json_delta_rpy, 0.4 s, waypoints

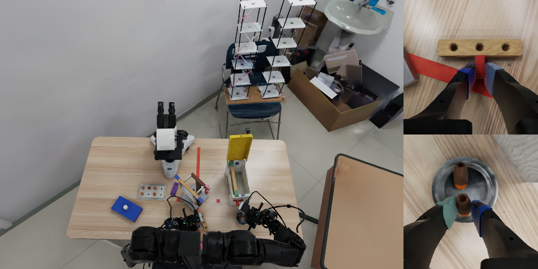R 197 -248 47, 21 36 -91, 86 -51 0, 16. L 164 -12 14, 22 -63 -74, -94 -33 0, 10. Camera -104 -26 1325, 52 1 -85, 3 -100 1

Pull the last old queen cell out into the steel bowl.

{"right": {"position": {"x": 0.5, "y": 1.3, "z": -6.8}, "rotation": {"roll": 0.4, "pitch": 0.1, "yaw": -0.1}, "grip": 0.30}, "left": {"position": {"x": 0.0, "y": -0.1, "z": 0.0}, "grip": 0.00}}
